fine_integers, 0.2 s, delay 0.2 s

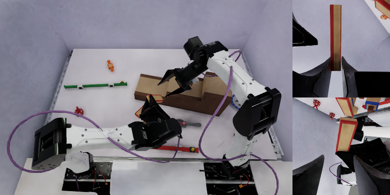R 285 -30 233, -15 68 -72, -82 -49 -29, 53. L 244 28 220, 95 -8 -32, -16 73 -66, 15. Camera -110 32 836, 51 2 -86, 1 -100 -2
28469,-2951,23284,-22195,10951,6278,5333,24352,2815,22003,-6532,18212,-5842,1548

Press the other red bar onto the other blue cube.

27391,-2816,22183,-21860,11184,6641,7008,24347,2728,22092,-6518,18229,-5844,0
